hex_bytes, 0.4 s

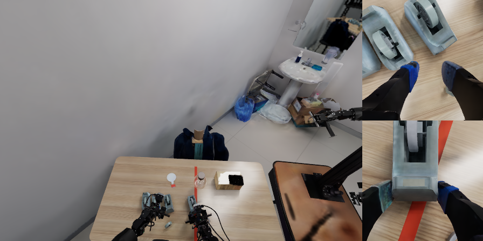R 83 1239 352, -19 67 72, 97 0 26, 46. L -129 1167 346, 24 88 42, 93 -7 -37, 28. Camera 1278, 0 73 69, 100 1 0

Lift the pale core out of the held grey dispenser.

8805FC8B57F97F5820FC79937A58E98D576567DB49
